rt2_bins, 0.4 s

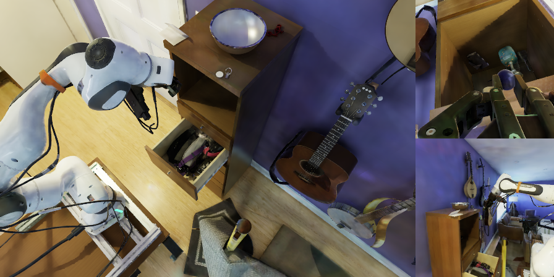R 443 -91 630, 58 4 -82, 18 97 18, 20. Camera 108 -554 1327, 33 31 -89, 69 -72 0

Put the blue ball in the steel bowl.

0 170 131 173 110 112 155 255
